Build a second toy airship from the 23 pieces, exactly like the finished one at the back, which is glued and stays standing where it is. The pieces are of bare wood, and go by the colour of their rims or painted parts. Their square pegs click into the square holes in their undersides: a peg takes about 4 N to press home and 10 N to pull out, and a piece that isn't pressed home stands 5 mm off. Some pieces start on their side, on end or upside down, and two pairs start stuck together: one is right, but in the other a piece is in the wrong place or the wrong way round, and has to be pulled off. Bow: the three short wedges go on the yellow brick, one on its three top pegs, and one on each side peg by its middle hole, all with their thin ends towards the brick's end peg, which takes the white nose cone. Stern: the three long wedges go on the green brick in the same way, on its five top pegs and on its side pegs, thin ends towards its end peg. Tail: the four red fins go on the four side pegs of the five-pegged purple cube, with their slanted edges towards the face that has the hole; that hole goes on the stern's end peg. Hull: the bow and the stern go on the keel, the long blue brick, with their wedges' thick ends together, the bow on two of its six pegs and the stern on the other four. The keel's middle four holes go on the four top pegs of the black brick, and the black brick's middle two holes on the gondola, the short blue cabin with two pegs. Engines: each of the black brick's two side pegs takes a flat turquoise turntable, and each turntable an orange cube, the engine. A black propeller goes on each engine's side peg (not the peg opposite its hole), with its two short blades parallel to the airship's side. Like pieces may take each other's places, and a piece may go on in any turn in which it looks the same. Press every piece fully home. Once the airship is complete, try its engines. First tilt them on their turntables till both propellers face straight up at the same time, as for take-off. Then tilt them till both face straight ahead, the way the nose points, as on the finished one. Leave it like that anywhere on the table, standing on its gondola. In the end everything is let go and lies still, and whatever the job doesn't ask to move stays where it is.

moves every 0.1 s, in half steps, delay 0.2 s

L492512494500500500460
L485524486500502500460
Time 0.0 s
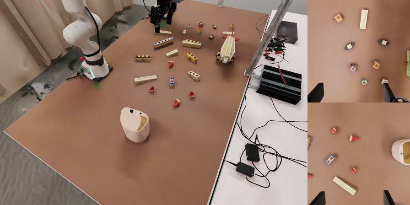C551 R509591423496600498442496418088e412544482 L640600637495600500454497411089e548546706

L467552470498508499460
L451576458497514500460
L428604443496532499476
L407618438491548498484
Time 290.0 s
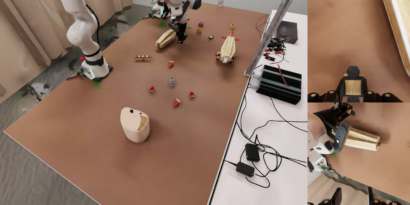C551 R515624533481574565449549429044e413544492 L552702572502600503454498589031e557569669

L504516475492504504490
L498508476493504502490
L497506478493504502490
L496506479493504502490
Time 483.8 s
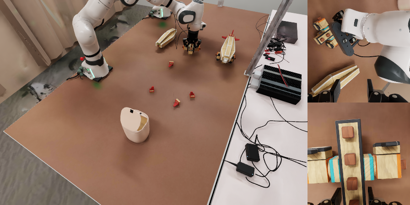C551 R570699540501600497596498472045e461585519 L583621585444569455449428452045e541546701

R481388396498526503500
R474416345498542503500
R466442319498552503500
R460466313499558504500
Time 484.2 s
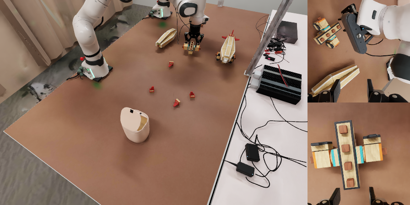C551 R571685534503600498594497465049e458579516 L583621585444569455449428452045e541546701

R457476320500558503500
R461484328502558501500
R468486333503556500500
R471490336501556498500
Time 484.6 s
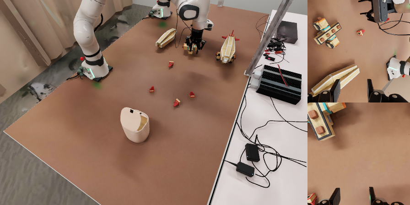C551 R567680505501600497580498440049e455572507 L583621585444569455449428452045e541546701

R474492335501556498500
R475496334501556498500
R476498335503556500500
R479504334503558500500
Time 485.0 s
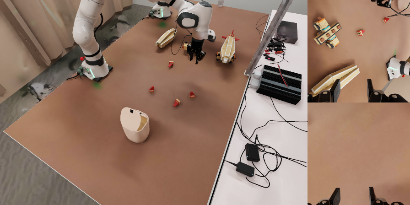C551 R564680478500600498559498420049e454569499 L583621585444569455449428452045e541546701

R482512334501560498500
R486528335500558500500
R492540337500556500500
R504558371499542502500
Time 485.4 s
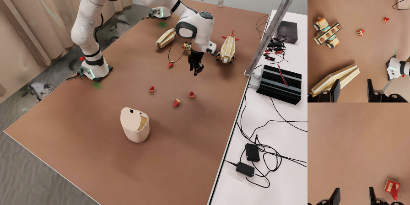C551 R559681452500600500533500405049e455570490 L583621585444569455449428452045e541546701

R514570401497528500500
R524568445497516500500
R527560478497508500500
R528540496
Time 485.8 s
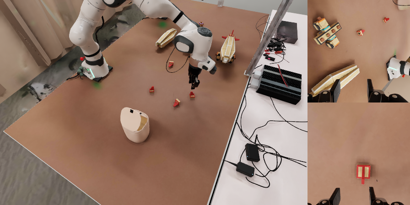C551 R555689432500600501512501401049e458575483 L583621585444569455449428452045e541546701

R527522498
R524506495
R522496491
R519494492
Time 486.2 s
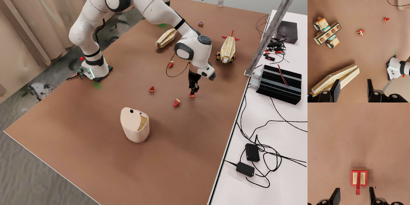C551 R556697431499600501510501400049e461579482 L583621585444569455449428452045e541546701

R519494492
R516496492
R516496492
R513498492
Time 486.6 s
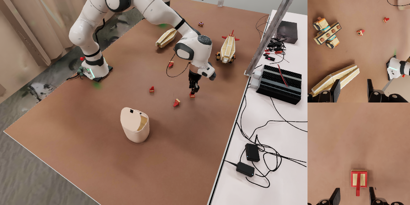C551 R556697431500600501510501400049e461580482 L583621585444569455449428452045e541546701

R509500494
R504502495
hold
hold
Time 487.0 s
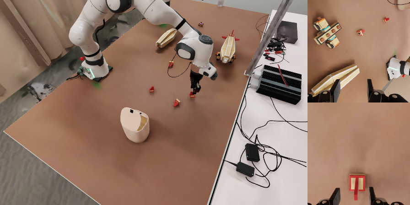C551 R558697430501600500509500400049e462581482 L583621585444569455449428452045e541546701

R496496499
R497496500
R498496503
R498498503
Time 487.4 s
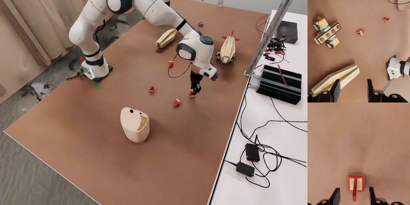C551 R558697430500600500509500400049e463582481 L583621585444569455449428452045e541546701

R498498503
R498498503
R498498503
R498514503500502500500
R496530502498506499500
R496546502498506499500
R497558500
R500560500
